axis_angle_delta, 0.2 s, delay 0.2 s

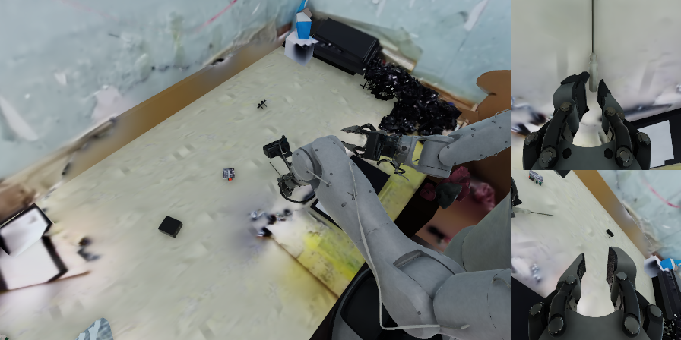R 411 -117 126, 95 29 -14, 31 -68 66, 29. L 458 58 16, 32 -12 -94, -34 -94 0, 10. Camera 221 476 754, 39 -43 -81, -75 -66 0

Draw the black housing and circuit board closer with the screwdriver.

right position: 0.0 0.0 0.0; rotation: -0.02 -0.84 0.54 0.1; gripper: 3.0
left position: 0.0 0.0 0.0; rotation: 0.15 0.48 -0.87 0.2; gripper: 2.6
